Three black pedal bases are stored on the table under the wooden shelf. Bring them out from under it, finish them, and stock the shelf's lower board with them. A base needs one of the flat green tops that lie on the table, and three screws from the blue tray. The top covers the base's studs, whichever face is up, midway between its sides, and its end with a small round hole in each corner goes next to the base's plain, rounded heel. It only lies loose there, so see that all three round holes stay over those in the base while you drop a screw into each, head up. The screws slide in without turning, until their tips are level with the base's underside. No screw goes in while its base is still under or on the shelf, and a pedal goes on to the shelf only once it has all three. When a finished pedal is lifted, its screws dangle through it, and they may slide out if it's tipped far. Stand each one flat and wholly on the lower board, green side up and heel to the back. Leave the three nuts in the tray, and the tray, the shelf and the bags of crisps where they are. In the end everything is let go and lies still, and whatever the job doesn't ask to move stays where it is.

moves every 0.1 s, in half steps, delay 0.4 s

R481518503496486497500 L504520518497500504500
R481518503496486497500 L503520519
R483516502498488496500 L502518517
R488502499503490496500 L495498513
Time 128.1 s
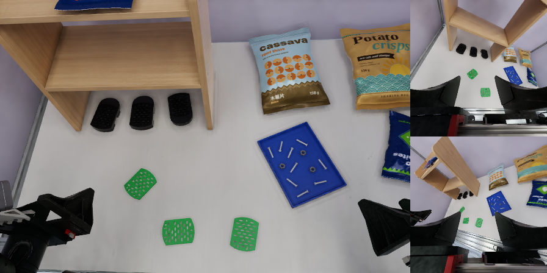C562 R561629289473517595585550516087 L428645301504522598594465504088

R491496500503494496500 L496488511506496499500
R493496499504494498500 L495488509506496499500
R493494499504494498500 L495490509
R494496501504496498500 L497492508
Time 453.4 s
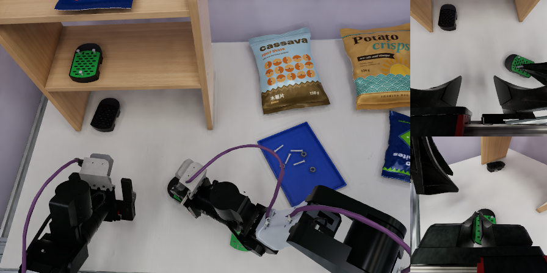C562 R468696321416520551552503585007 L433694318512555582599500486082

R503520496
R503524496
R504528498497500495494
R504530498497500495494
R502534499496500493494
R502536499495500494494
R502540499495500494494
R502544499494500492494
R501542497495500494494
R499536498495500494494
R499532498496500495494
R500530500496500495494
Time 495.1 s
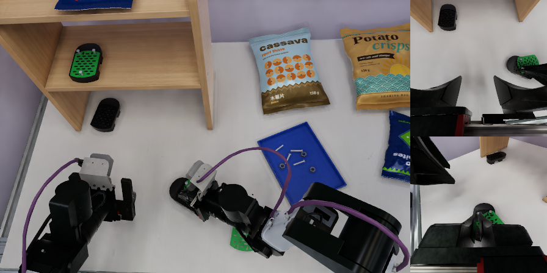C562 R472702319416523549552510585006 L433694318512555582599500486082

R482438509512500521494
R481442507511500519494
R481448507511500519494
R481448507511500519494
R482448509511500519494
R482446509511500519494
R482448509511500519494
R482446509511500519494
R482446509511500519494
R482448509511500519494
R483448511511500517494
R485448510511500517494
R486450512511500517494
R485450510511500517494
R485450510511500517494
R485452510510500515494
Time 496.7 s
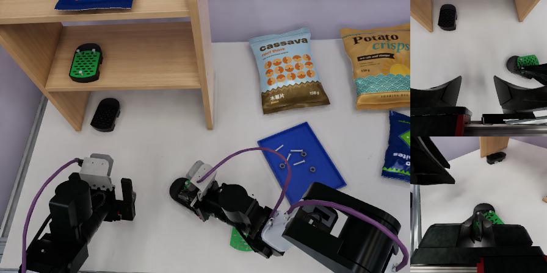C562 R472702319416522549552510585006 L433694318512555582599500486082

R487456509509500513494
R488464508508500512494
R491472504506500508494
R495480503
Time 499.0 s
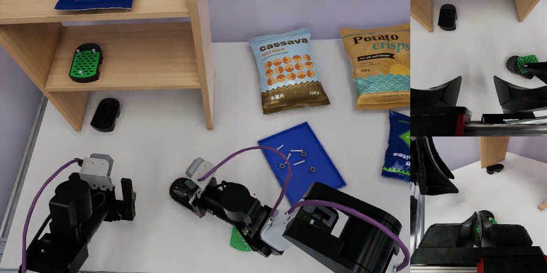C562 R470696321415514550552510585006 L433694318512555582599500486082

R500474500503500505494
R510460493504500507494
R520450486504500509494
R537462475
R549486469
R551506468
R542514473496500495494
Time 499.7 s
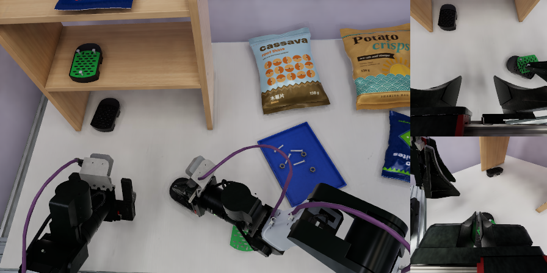C562 R470691321414511551552510585006 L433694318512555582599500486082

R533514477496500495494
R528512480
R527516482
R529520481496500495494
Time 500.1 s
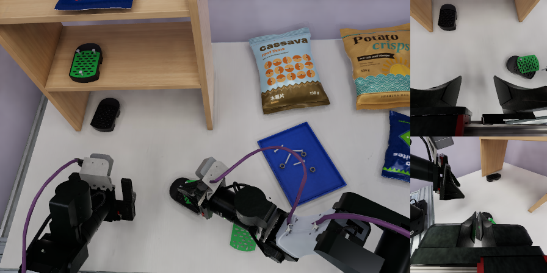C562 R475685317414507551551510585006 L433694318512555582599500486082

R527522482495500494494
R527520482496500495494
R525518483
R522522487496500495494
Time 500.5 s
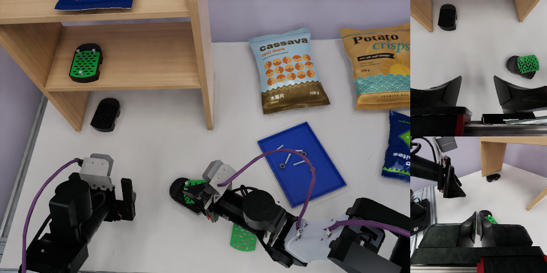C562 R478683315414507551551510585006 L433694318512555582599500486082

R517524489496500495494
R512522492
R512522492
R512522492
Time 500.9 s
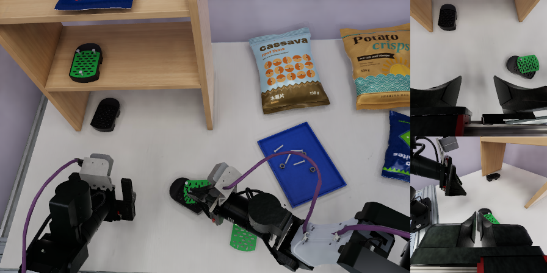C562 R481683314414507551551510585006 L433694318512555582599500486082

R512522492
R511518495
R505510497
hold
hold
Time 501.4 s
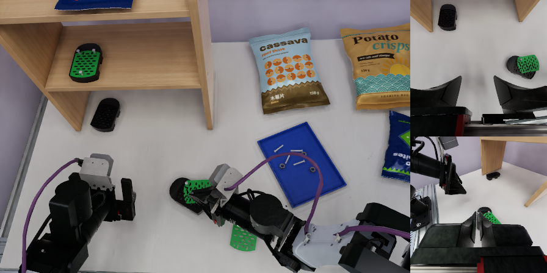C562 R482684313414508551551510585006 L433694318512555582599500486082

hold
hold
R500504500
R500506500
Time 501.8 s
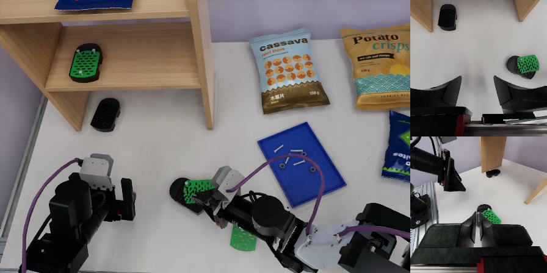C562 R483685313414510551552510585006 L433694318512555582599500486082

R500506500
R519500497496504493494 L513496500499512503500
R538494497494506487494 L528492502499524503500
R558500505488512475494 L545492505497540504500
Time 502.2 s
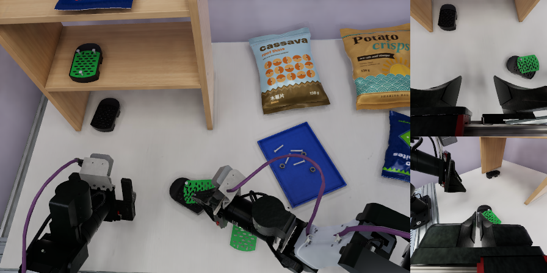C562 R483685313414509551552510585006 L433694318512555582599500486082

R567502518483518466494 L559488507498552505500
R572524525476520456494 L570484510500560504500
R575550526468522449494 L575480512504564505500
R574554528465522446494 L577478516506564504500
R577548525465522446494 L577478516508566503500
R579542524465520446494 L577478516510566502500
